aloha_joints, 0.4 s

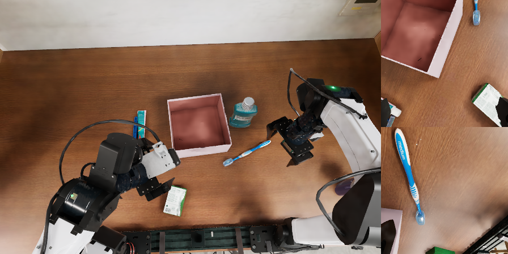R joints -7 96 71 -77 -11 59, 245 -250 124, -21 23 -95, -91 -41 10, 95. L joints -25 53 47 -48 17 36, 204 95 199, 38 -50 -78, -89 -43 -16, 94. Camera 66 22 794, 37 -1 -93, -4 -100 -1
[-0.442, 0.924, 0.816, -0.833, 0.290, 0.629, 0.99, -0.131, 1.671, 1.235, -1.348, -0.188, 1.025, 1.00]

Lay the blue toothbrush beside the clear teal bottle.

[-0.442, 0.924, 0.816, -0.833, 0.290, 0.629, 1.00, -0.134, 1.665, 1.235, -1.351, -0.171, 1.021, 1.00]
